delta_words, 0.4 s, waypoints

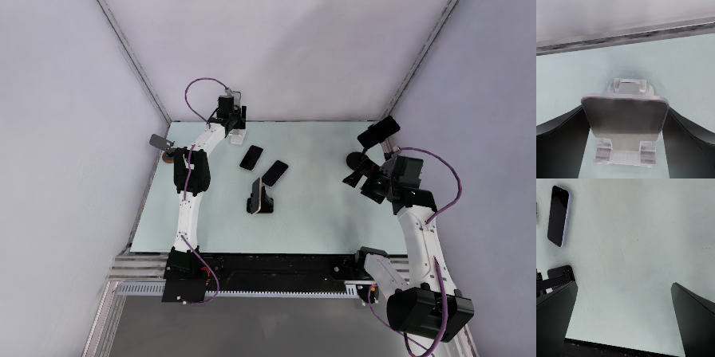R 297 671 369, -22 68 70, 82 51 -24, 86. L -165 750 772, 11 53 84, 99 2 -15, 63. Camera 856, -2 86 51, 100 2 0

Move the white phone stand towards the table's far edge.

R right 0 L right 6 down 12 away 1 cw 3 open 23
